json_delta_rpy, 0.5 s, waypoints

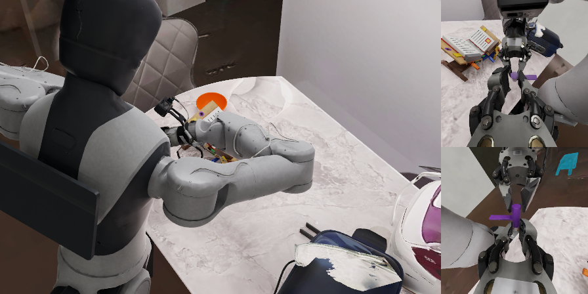R 272 104 229, -39 88 -26, 89 29 -34, 14. L 277 130 264, 22 -95 -24, -90 -29 34, 14. Camera -613 -669 1398, 60 35 -72, 50 -87 0

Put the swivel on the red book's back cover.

{"right": {"position": {"x": 0.4, "y": 0.1, "z": -0.3}, "rotation": {"roll": 0.0, "pitch": 0.0, "yaw": -0.2}, "grip": 0.28}, "left": {"grip": 0.00}}
